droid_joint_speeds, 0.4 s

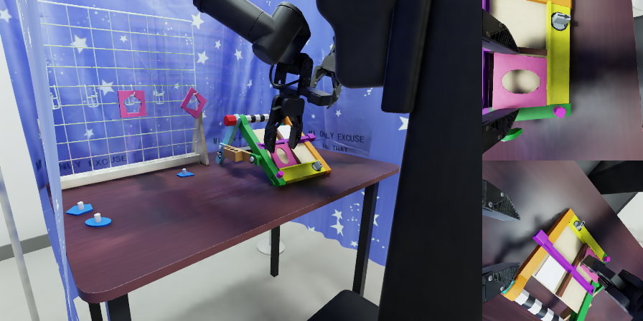R joints -60 -97 76 -140 -3 -7 56, 263 -198 216, 0 42 -91, 71 64 30, 60. L joints 77 169 43 -142 -18 42 -55, 218 19 92, 17 -1 -99, 7 100 0, 76. Camera -332 594 281, 76 -59 -27, -61 -79 -1

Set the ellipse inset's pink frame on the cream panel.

[0.00, 0.00, 0.00, 0.00, 0.00, 0.00, 0.00, 0.44, -0.01, -0.01, 0.00, 0.00, 0.00, -0.01, 0.01, 0.18]
